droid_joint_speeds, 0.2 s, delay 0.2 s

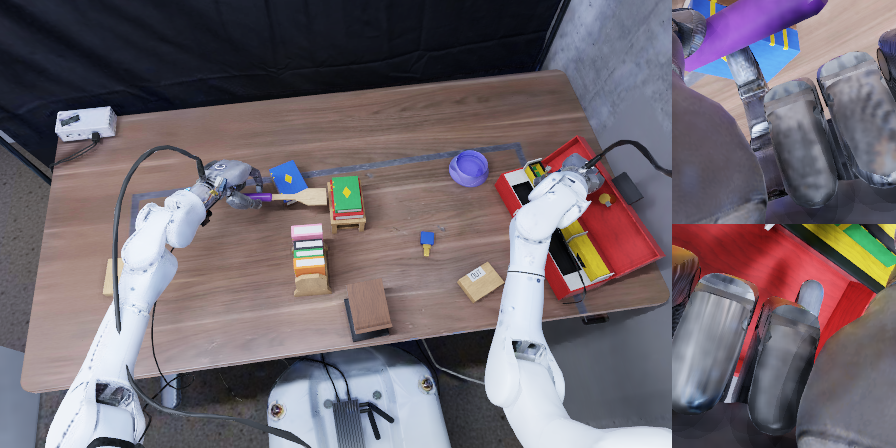R joints -38 3 20 -92 -105 -37 49, 585 -526 105, 19 0 -98, -15 99 -3, 50, tips -57 -135 241, -53 -195 241, -25 -147 137, -3 -149 134, 15 -155 126. L joints 23 43 38 -81 27 -7 -27, 662 162 108, -2 -22 -98, 100 -3 -1, 14, tips -67 155 224, -70 181 226, -35 153 129, -16 156 127, 5 164 120. Camera 117 77 1038, 43 -8 -90, -18 -98 0

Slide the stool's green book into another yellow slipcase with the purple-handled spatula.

[-0.29, -0.10, -0.01, -0.44, -0.02, 0.01, 0.32, 0.44, 0.000, 0.000, 0.000, 0.000, 0.000, 0.000, 0.000, 0.000, 0.000, 0.000, 0.000, 0.000, 0.000, 0.000, 0.000, 0.00, 0.00, 0.00, 0.00, 0.00, 0.00, 0.00, 1.00, 0.000, 0.000, 0.000, 0.000, 0.000, 0.000, 0.000, 0.000, 0.000, 0.000, 0.000, 0.000, 0.000, 0.000, 0.000]
